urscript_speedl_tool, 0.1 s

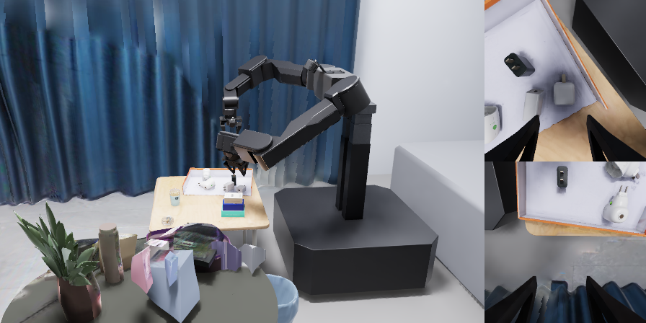R -54 620 2053, 1 100 0, -99 1 -11, 52. L -15 725 1846, 18 94 29, 84 0 -54, 51. Camera 824, 0 34 94, 100 0 0

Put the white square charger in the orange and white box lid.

halt
